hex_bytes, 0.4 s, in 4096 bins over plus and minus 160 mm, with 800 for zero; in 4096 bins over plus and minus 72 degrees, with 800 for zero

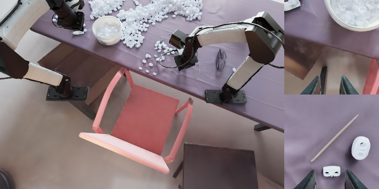R 216 795 469, 0 100 1, 94 0 33, 32. L -286 607 565, 6 96 29, 99 -1 -17, 22. Camera 812, 0 93 37, 100 0 0

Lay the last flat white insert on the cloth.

80381280D7FF7FB800B1F800800800800800800C62
